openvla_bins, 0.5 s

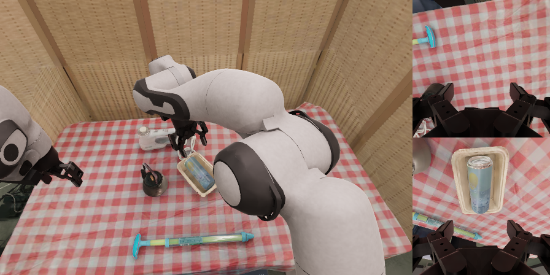R -42 43 827, 31 86 41, 78 -48 40, 80. L -411 128 652, 0 65 76, -99 -8 7, 85. Camera 834, 0 -65 -76

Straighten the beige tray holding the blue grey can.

127 128 128 128 128 128 240 128 128 128 128 128 128 254
